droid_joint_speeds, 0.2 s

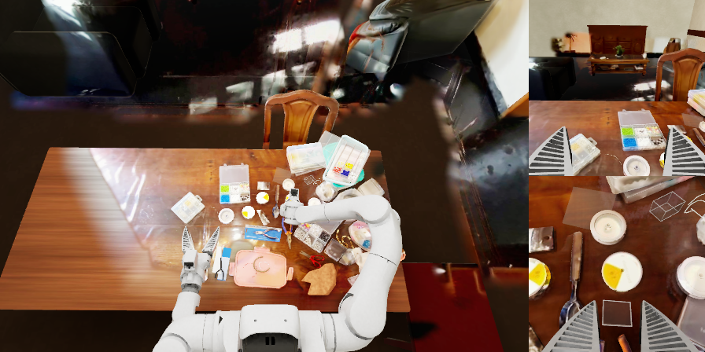R joints 47 -30 -138 -110 152 15 -49, 512 -124 52, 36 -6 -93, -13 -99 1, 53. L joints 127 -3 -9 -164 -6 18 -6, 345 256 278, 94 -1 -35, -1 -100 1, 119. Camera 50 21 1415, 42 -1 -91, 0 -100 1

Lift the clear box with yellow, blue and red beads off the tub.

[0.02, -0.02, 0.00, -0.02, 0.00, 0.00, 0.00, 0.55, 0.00, 0.00, 0.00, 0.00, 0.00, 0.00, 0.00, 0.01]
